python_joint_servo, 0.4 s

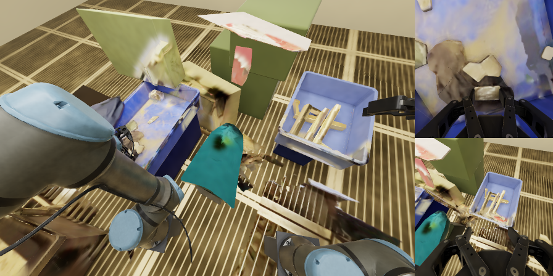R joints -73 -54 -110 -78 82 16, 376 -367 437, 49 -1 -87, -1 -100 0, 87. L joints -33 -97 -135 -37 92 97, 320 565 25, -1 0 -100, -64 -77 0, 59. Camera 78 2 767, 47 16 -87, 17 -98 -9
right.servo_j([-1.274, -0.947, -1.928, -1.365, 1.439, 0.273])
right.gripper.move(0.087)
left.servo_j([-0.579, -1.688, -2.364, -0.642, 1.599, 1.691])
left.gripper.move(0.059)

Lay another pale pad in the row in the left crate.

left.servo_j([-0.579, -1.661, -2.353, -0.681, 1.599, 1.691])
left.gripper.move(0.019)
